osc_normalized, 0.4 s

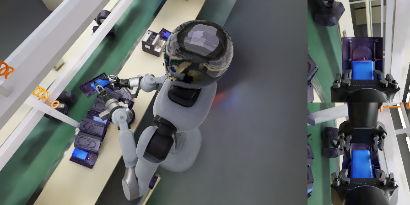R 469 16 1032, 93 34 -15, 20 -13 97, 70. L 491 49 1031, 89 -39 -24, 21 -12 97, 55. Camera -23 288 1911, 16 -32 -93, -89 -45 0

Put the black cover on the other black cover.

[0.012, 0.003, -0.004, -0.013, 0.004, -0.001, 0.22, 0.000, 0.000, 0.000, 0.000, 0.000, 0.000, 0.22]
